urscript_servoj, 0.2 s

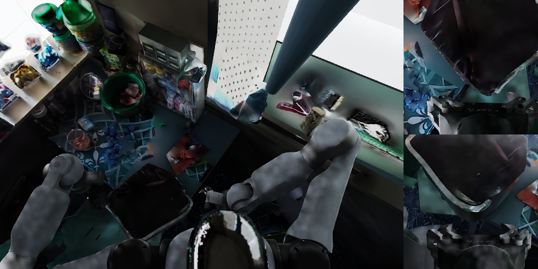R joints -146 -68 78 136 96 -19 30, 212 70 101, 10 53 -84, 99 -14 3, 97. L joints 157 -20 -117 -122 -4 15 88, 243 433 174, 0 -11 -99, -100 0 0, 102. Camera -3 34 1269, 42 1 -91, 0 -100 -1
servoj([-2.5544, -1.1896, 1.3607, 2.3677, 1.6685, -0.3299, 0.5246]) # right
rq_move(11) # right
servoj([2.7356, -0.3421, -2.0335, -2.1239, -0.0687, 0.2577, 1.5279]) # left
rq_move(1) # left

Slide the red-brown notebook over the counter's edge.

servoj([-2.5509, -1.1771, 1.3327, 2.3755, 1.6087, -0.3197, 0.5258]) # right
rq_move(26) # right
servoj([2.7461, -0.3004, -2.0421, -2.1153, -0.0633, 0.2629, 1.5222]) # left
rq_move(0) # left
